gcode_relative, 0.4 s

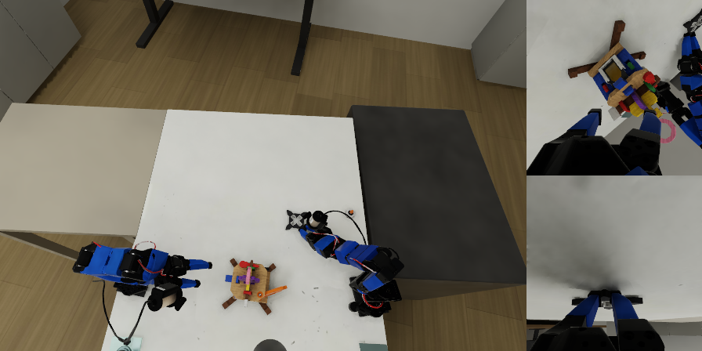R 166 -136 12, 52 50 -69, -68 73 2, 13. L -6 122 145, -4 -73 -68, 71 -50 50, 45. Camera -90 -19 824, 47 2 -88, 8 -100 2

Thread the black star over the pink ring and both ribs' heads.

T1 G91 G1 X-1.2 Y2.0 Z21.6 A-0.3 B0.3 C0.5 S0.0
T2 G91 G1 X0.0 Y0.0 Z-0.8 A0.1 B0.0 C0.0 S46.0
